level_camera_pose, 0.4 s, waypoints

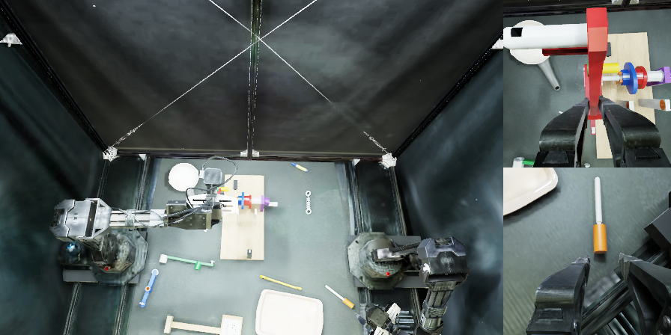R 398 1199 41, -47 74 48, 62 -11 78, 28. L -93 1004 370, 2 81 59, 100 -1 -3, 8. Camera 1249, 2 90 43, 100 -2 0
R600800260453574548562489578028 L477751343502581559600499497008

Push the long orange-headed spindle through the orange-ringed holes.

R593809266452574548562490578028 L477751343502581559600499497000
